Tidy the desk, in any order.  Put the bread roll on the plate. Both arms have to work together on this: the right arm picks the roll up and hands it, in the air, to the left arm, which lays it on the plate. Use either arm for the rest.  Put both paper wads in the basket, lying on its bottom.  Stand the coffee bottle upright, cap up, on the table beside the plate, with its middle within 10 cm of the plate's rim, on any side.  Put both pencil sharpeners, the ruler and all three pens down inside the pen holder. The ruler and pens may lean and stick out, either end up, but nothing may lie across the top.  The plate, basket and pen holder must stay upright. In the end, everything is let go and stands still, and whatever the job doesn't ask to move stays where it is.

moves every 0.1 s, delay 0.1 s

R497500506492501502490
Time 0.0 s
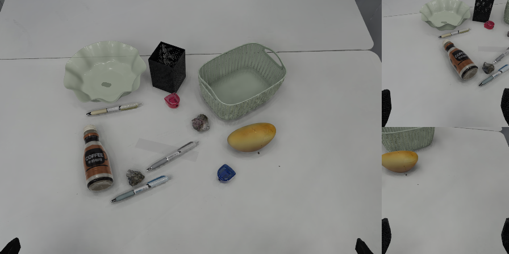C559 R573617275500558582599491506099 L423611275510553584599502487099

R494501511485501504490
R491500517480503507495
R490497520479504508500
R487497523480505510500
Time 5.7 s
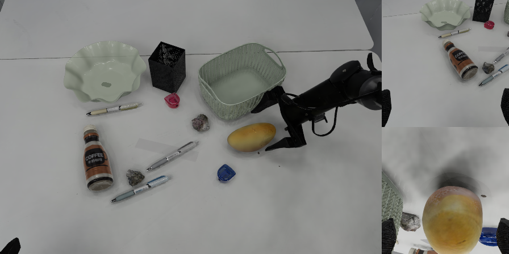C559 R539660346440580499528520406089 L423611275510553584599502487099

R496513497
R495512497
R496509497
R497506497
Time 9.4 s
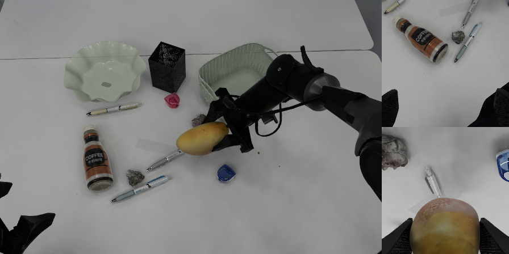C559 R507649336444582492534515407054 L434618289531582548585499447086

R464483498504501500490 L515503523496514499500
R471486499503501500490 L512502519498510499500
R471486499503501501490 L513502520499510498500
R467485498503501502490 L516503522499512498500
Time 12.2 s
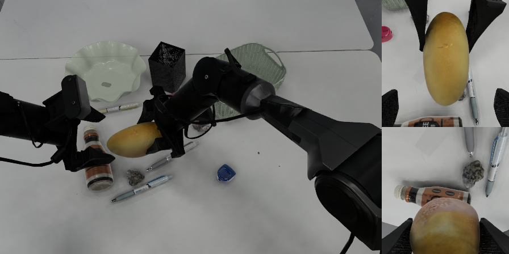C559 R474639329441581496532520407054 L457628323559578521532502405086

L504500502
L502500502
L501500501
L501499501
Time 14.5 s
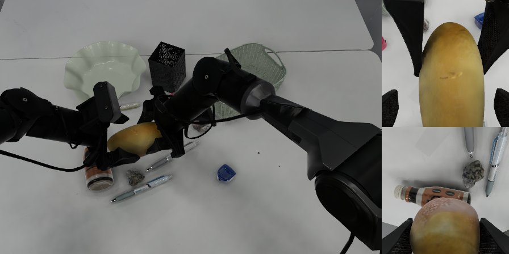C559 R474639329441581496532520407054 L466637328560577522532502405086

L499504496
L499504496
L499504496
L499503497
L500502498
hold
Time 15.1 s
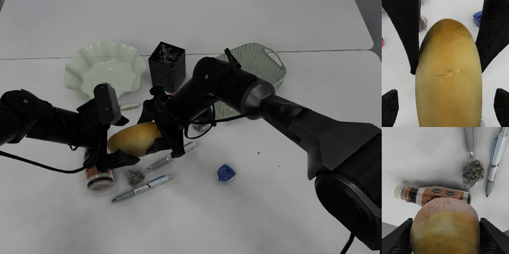C559 R474639329441581496532520407054 L466638327560577522532501405086

hold
L500500500500500500460
L500500500500501500460
L500500500500500500472
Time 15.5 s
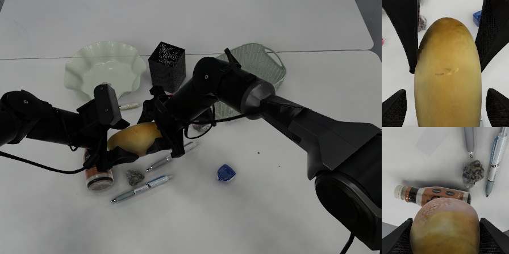C559 R474639329441581497532520407054 L466638327560577521532501405062

L500500500500500500489
L499500501500500500491
L500500500500500500491
L500500500500500500491
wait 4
R500500500500500500522
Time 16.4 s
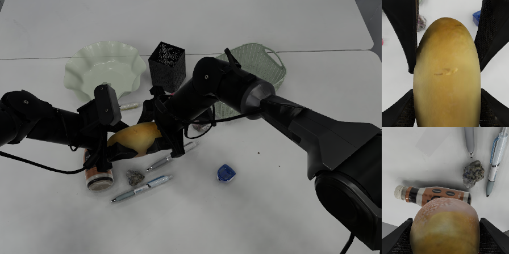C559 R474639329441581497532520407054 L466638327560577521532501405052

R500500500500500500522
R501500500500500500513
hold
hold
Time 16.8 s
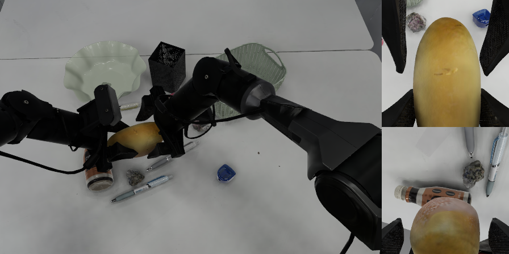C559 R474639329441581497532520407075 L466638327560577521532501405052

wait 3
R505494500 L493497514500496500490
R509488500 L487494527500493500490
R513483500 L483490538500490501490
R511485498 L485492530500492501490
R515488494499497498500 L478493537501489502490
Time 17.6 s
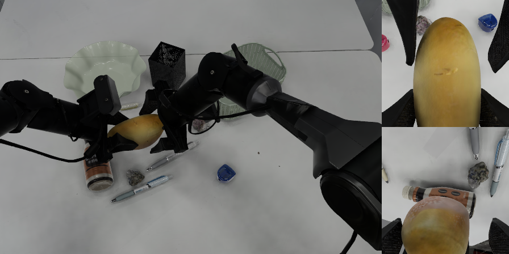C559 R476636332440580500529522407075 L466637331561577520533499406052

R520491490499495496500 L470493547502485503490
R525493487498493494500 L467489555503483503490
R519499483497493494500 L472488547504485502490
R523512482497491491500 L477488542504487501490
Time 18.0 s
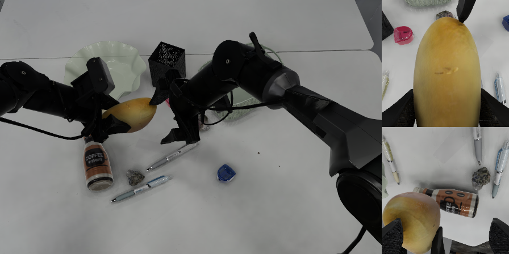C559 R482632333442581500531523408076 L460636343556578527543500410052

R528518488500490490500 L481493537502491501490
R534521492502489489500 L480494539500491502490
R526515494502492492500 L484495529500493502490
R527516494502491491500 L484502527498493502490
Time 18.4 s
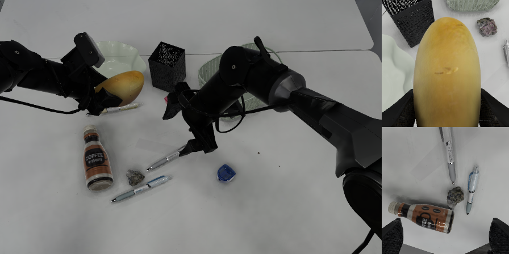C559 R491638330450587495541518411076 L454634357551578535554503416052

R529518493501490490500 L484508529497493501490
R534522493501489489500 L481511535496492501490
R526516494500491492500 L485508525497494501490
R526517494500491492500 L485509524497494502490
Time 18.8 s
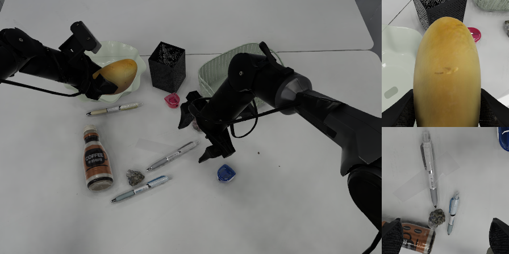C559 R499644329460591492551515415076 L449637367547580537561501420052

R529519493499489491500 L485511527498494502490
R534524492498488489500 L482515533497493502490
R526518493498491491500 L485511524498494502490
R527521492497491492500 L485511524498494502490
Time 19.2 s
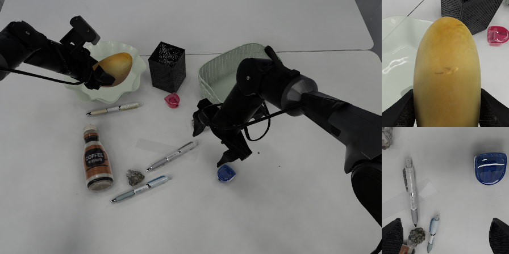C559 R508649328469594489560511421076 L445643376543582538566500425052

R530524492496489491500 L484512528499493502490
R534527491495488490500 L482514533499492502490
R527521492496490491500 L485511523499494502490
R515512493497494495500 L487513518499496501490
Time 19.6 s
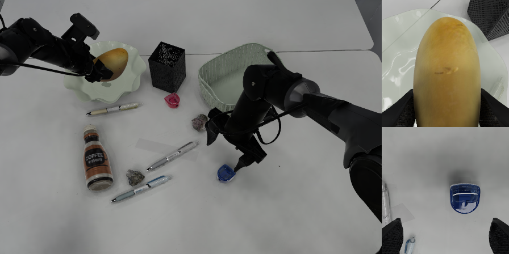C559 R517655327478596485568504427076 L441649385539583540571500430052

R506506494497497497500 L490514515500497501490
R503504494497498499500 L491515515501497501490
R503504495497498499500 L493509510
R503503495498498499500 L494507508
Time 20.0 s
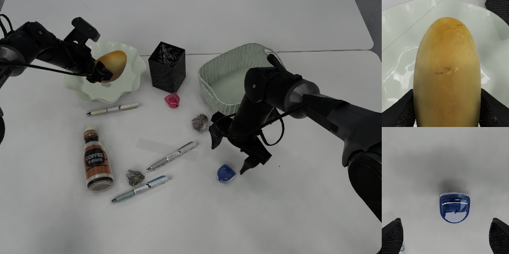C559 R519657326481597483570502429076 L439655389537584539573499432052

R502503496 L494505506502498501490
R502502497 L494505506
R501501498 L495506505
L496506504
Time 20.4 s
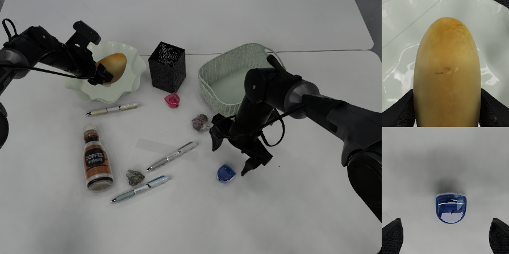C559 R520658325481597482571500429076 L438659390536584540574499433052

L497506503
L497506502
L497506502
L497503502
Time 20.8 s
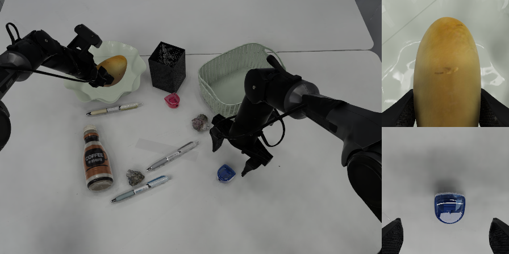C559 R520658325482597481571500430076 L438661391536584540574500433052

L497501502
L497499502
L497499501
L497499501
L497499501
L497499501
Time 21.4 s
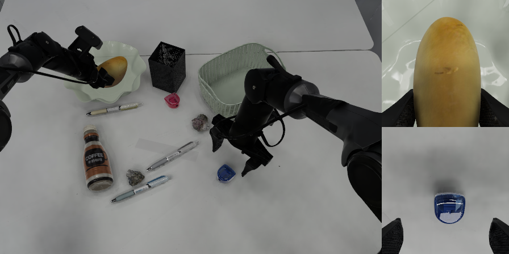C559 R520658325482597481571500430076 L438662391536584540574500433052

L497499501
L498499501
L498499501
hold
hold
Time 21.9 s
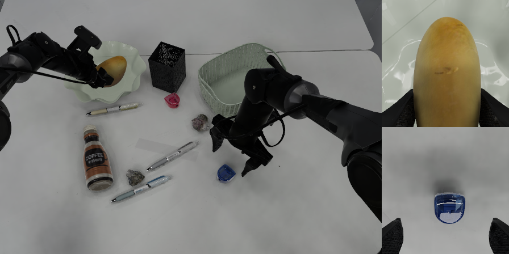C559 R520658325482597481571500430076 L437662391536584541575500434052

hold
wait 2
L501499500500500500518
L501499500500500500518
L501499500500500500511
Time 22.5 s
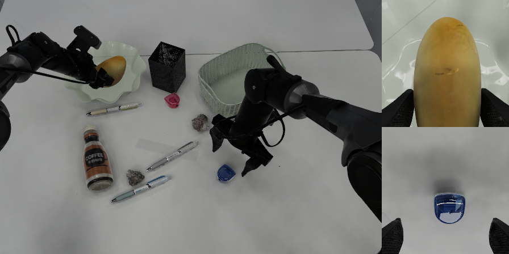C559 R520658325482597481571500430076 L437662391536584541575500434062

hold
hold
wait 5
R499515498500501500483 L498490497
R499528497499501500483 L496483496
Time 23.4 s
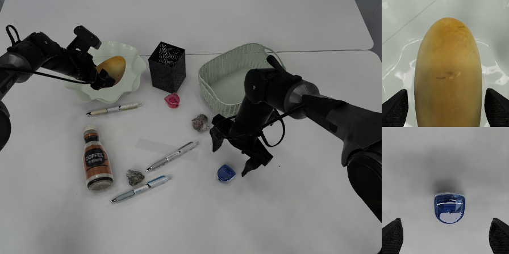C559 R520658325482596481571499430071 L437662391536584541575500434068

R498534497499501500492 L496478494
R497530500 L496479493
R496518501 L497487493
R496508502 L498488493
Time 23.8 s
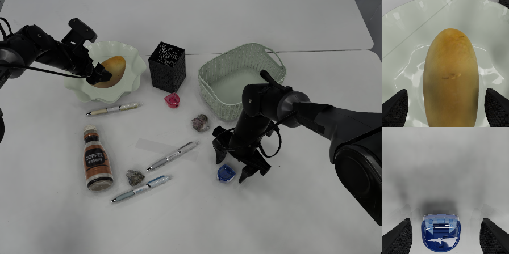C559 R521668323484596479571497429059 L436656391535583542575502434068

R495502502 L497488492
R495500502 L497487492
R496500502 L497488493
R496500502 L498490494
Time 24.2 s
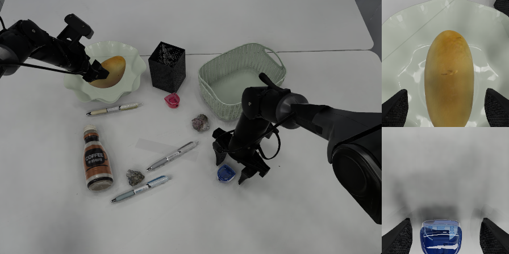C559 R521669323483596479571497429059 L435652390536583542575502434068

R496500502 L498491494
R497500501 L498491494
R498500501 L498490494
L499492495
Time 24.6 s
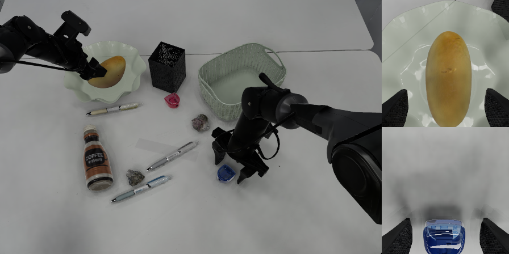C559 R520669324482596480570498429059 L434649389536584542575501434068

L499495496
L500497496
L500498497
L500498497
L500498497
L499498497
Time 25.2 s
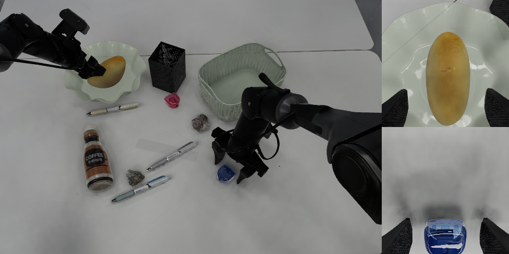C559 R520669324482596480570498429059 L434648388536584541575501434068

L499499498
hold
hold
hold
R500500500500501500470
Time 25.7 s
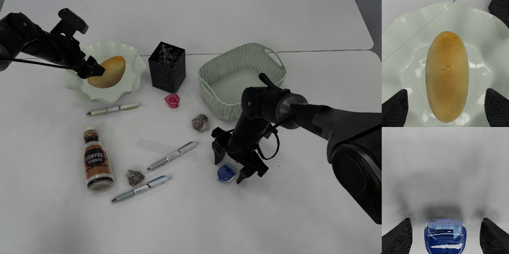C559 R520669324482596480570498429059 L434647388536584541575501434068

R499500500500501500470
R500500500500501500484
R500500500500500500493
R500500500500500500494
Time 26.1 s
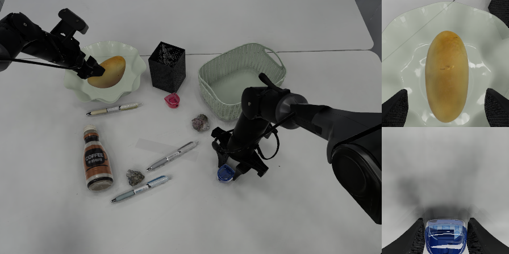C559 R520669324482596480570499429036 L434647388536584541575500434068

R500500500500500500494
hold
R500500500500500500504
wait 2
L508498494501493502476
L516496488502485504476
L523492486506480504488
L529488486510479503500
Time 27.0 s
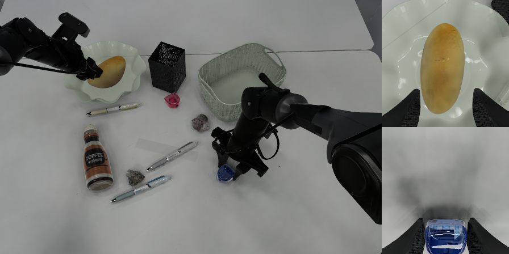C559 R520669324482596480570499429036 L436647384529585543581502442045

L531487486513480499500
L530486485516482495500
R500487501500501500500 L531486485517485490500
R501475503500502501500 L532485485518488487500
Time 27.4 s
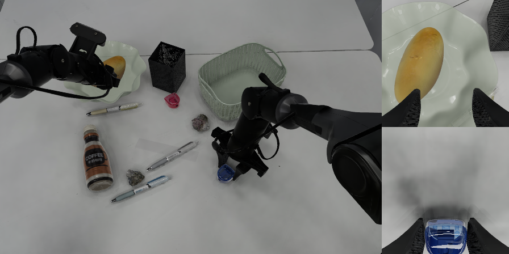C559 R520669324482596480570499429036 L445645377518580558592507462045

R495466510502507505500 L532485486517492483500
R489461519505513509500 L533485486516495480500
R483464524506517513500 L532487486513498478500
R481468527505519515500 L531488486511500476500
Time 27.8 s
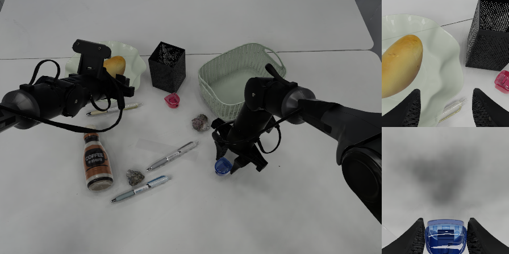C559 R517662326476596483564503424036 L454642370523566571596495473045

R479470529506520516500 L530489486508502475500
R478469532506521516500 L531490485506504475500
R477469533506521516500 L530490485503505475500
R477469533505521516500 L529490485501505475500
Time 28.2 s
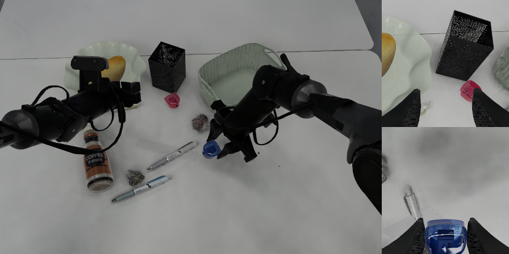C559 R510655333459591493545514412036 L461641365538554576592472474045

R476471535504521517500 L528491485500506475500
R475473537503521517500 L526491485498507476500
R473476538502520517490 L524492486497508476500
R475482536501519516504 L522495487496508478500
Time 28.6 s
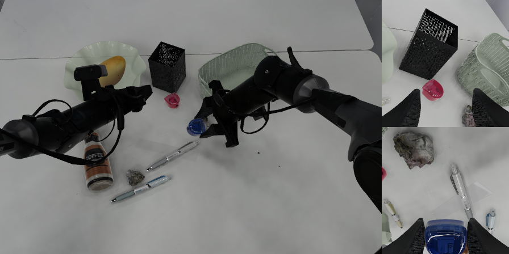C559 R502648343444582507520523405035 L469638360554543573580448471045

R482487527500514512500 L516499490496506484500
R485488523500511510500 L514502492495505487500
R486488521500510509500 L512503493496505489500
R487488520501509508500 L511503493496505490500
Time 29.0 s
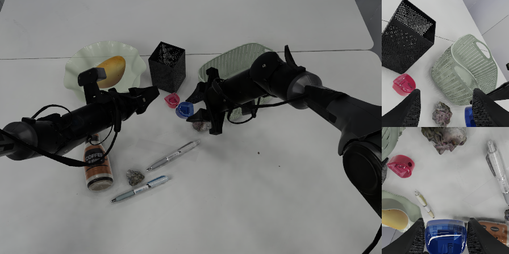C559 R496646351436575517502523403035 L474636357565535568568433470045

R488489517501508507500 L509503494497505492500
R490490514501506506500 L508503494497504493500
R492491511501505505500 L507503496498503495500
R495492508501503503500 L508503495497504494500
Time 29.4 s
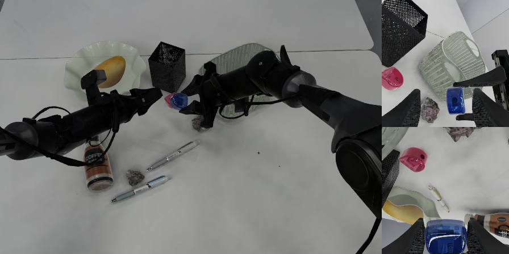C559 R493644356433571522492522403035 L476636356569532564561427470045

R497493506 L509503494496505492500
R498493505 L510503493495505490500
R498493504 L511502493495506489500
R498493504 L509502495496505492500
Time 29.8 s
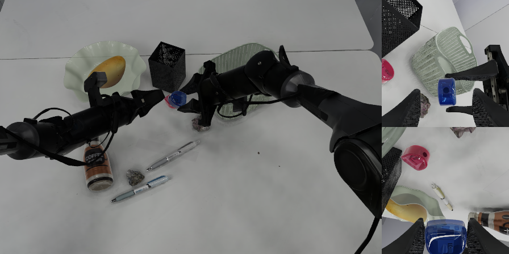C559 R492644356432570523490522403035 L478636354574529561554421472045

R498494504 L506502496498503495500
R499495503 L504501498500502498500
R500497502 L503501500
R500498501 L503502500
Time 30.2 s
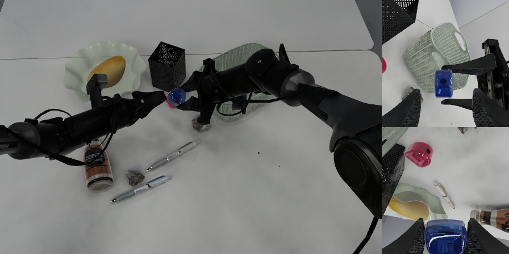C559 R492643357432569523490523403035 L479636353576528558550418474045

L503502500
L503501500
L502500500
hold
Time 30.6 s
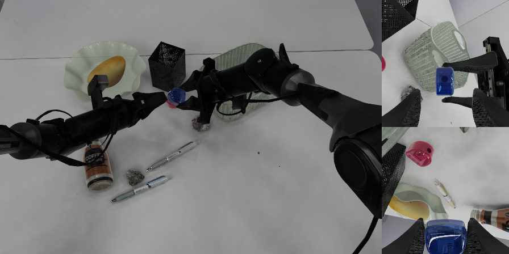C559 R492643357432569524490523403035 L479637353577527558549417474045

hold
hold
hold
hold
